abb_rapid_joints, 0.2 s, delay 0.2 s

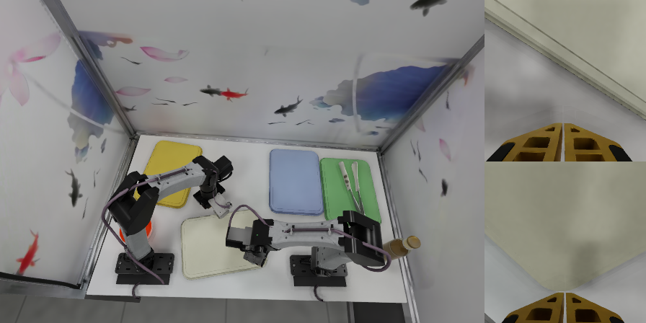R joints 81 83 50 -58 0 18, 33 -89 65, 0 -1 -100, 90 -44 1, 0. L joints -44 105 71 -59 5 92, 217 86 51, -10 -1 -100, -69 72 6, 0. Camera -136 -27 979, 51 0 -86, 1 -100 1
T_ROB_R: MoveAbsJ [81.3,83.1,50.3,-58.2,0.4,17.6], vmax, fine, tool0;
T_ROB_R: g_MoveTo 0.0;
T_ROB_L: MoveAbsJ [-44.2,105.2,71.0,-59.5,4.6,92.4], vmax, fine, tool0;
T_ROB_L: g_MoveTo 0.0;

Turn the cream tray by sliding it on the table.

T_ROB_R: MoveAbsJ [96.6,87.9,48.5,-50.8,0.0,72.0], vmax, fine, tool0;
T_ROB_L: MoveAbsJ [-42.5,93.2,52.9,-50.7,-0.3,107.7], vmax, fine, tool0;
